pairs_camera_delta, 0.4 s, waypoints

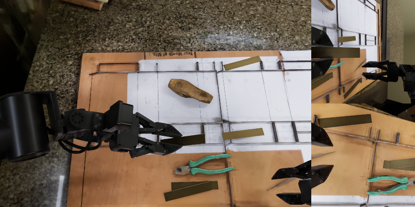R 332 220 675, -34 33 88, -15 -95 29, 37. L 49 94 631, 88 20 42, -4 93 -37, 23. Camera 776, 0 -37 -93

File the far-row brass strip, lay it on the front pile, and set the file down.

R: position x=-1 y=+7 z=+7 rotation rx=-1.7 ry=+0.2 rz=-7.0 grip=-1 | L: rotation rx=+0.0 ry=+0.0 rz=-0.1 grip=-23
